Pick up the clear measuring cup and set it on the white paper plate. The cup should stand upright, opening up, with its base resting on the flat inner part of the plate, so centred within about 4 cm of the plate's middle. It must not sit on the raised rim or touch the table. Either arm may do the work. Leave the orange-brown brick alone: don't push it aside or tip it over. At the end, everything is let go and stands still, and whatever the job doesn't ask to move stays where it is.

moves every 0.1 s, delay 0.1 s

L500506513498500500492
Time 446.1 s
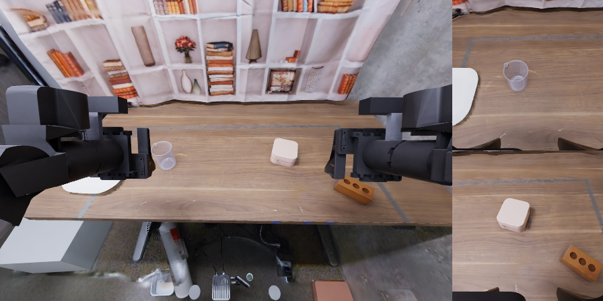C547 R567585311501569572600501498074 L446583313503565576600498498074

L500512526497500500492
L500521546494500500488
L501533559491500501500
L501538566490500501487
L501538568490500501500
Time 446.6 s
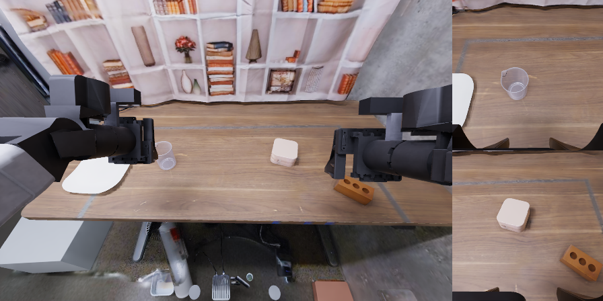C547 R567585311501569572600501498074 L447589329503570571600498498056

L500534565492500501487
L501533562492500501500
L500531547492500501494
L500531534491500501505
L499528512490500501500
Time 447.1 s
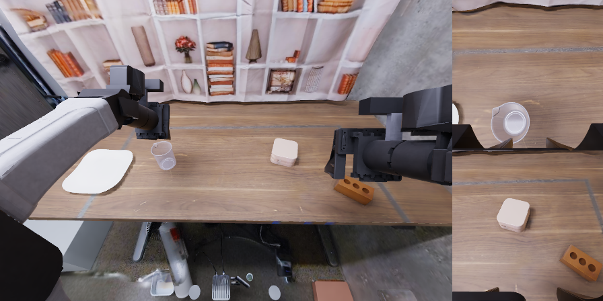C547 R567585311501569572600501498074 L448596356503572570600498498043

L499525499489500501500
L498524491490500501500
L498523490490500501500
L499525490490500501500
L499525490490500501500
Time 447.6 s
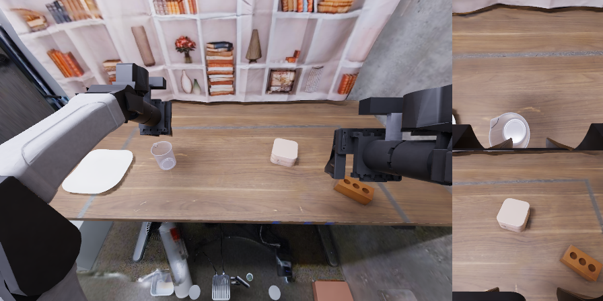C547 R567585311501569572600501498074 L448597357503573568600498498043

L499522492491500501500
L499516494494500501500
L499507497
hold
L499498501
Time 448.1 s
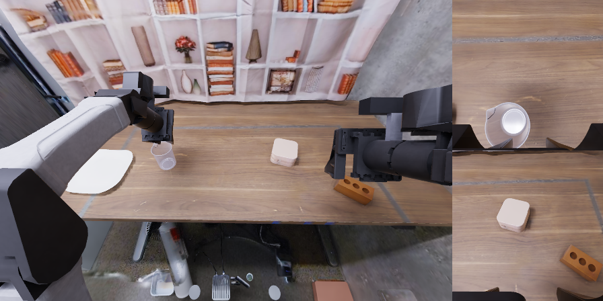C547 R567585311501569572600501498074 L448603355502578562600498498043

L499498501
L499498501
L499498501
L499498501
L500498501
L500498501
L500498501
L500498501
L500510505
L500522510
L500535514
L500545516
L500547516
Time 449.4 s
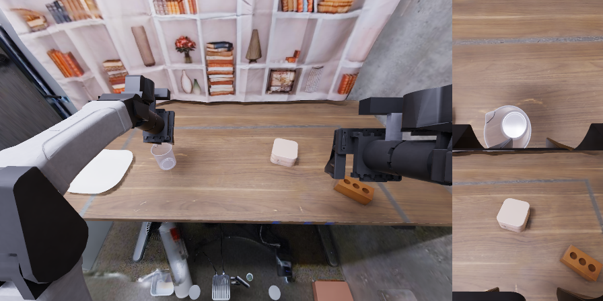C547 R567585311501569572600501498074 L447609358502578563600499498043

L500543515
L500528511
L500516509
L500510506
L500510504
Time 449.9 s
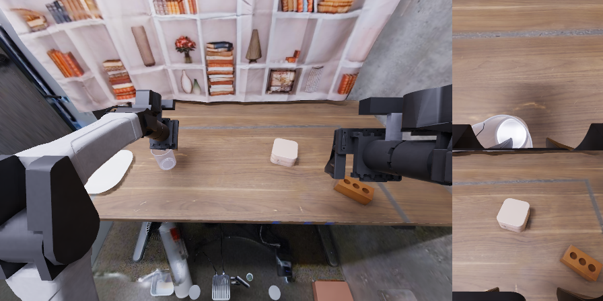C547 R567585311501569572600501498074 L447616360502578563600499498043

L501511502
L500512501
L501512500
L500510500
L500507499
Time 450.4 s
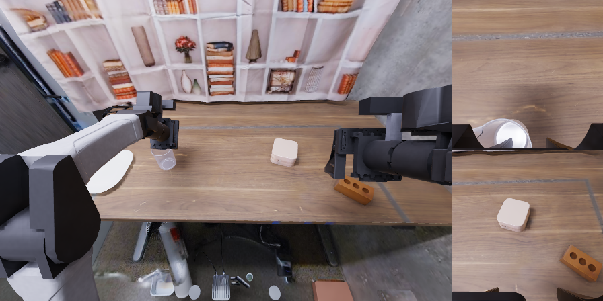C547 R567585311501569572600501498074 L447618361502578563600499498043

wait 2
L501498501
L501498501
L501498500
L501498500
L500498500
L500498500
L500498500
L500498500
L500498500500500499460
